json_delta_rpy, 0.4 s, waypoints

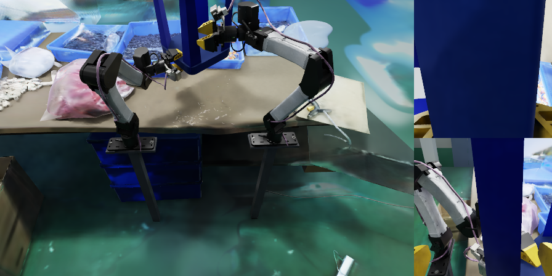R 174 -6 1103, 5 100 -6, 100 -5 3, 90. L 284 80 949, 39 -92 7, 10 -4 -99, 47. Camera -757 -6 1520, 69 -1 -72, -3 -100 -1

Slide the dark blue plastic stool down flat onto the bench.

{"right": {"position": {"x": 16.5, "y": 50.0, "z": 13.0}, "rotation": {"roll": 1.4, "pitch": -3.8, "yaw": -3.8}, "grip": 0.75}, "left": {"position": {"x": -3.0, "y": 1.0, "z": 17.2}, "rotation": {"roll": -2.1, "pitch": -5.1, "yaw": 0.0}, "grip": 0.00}}
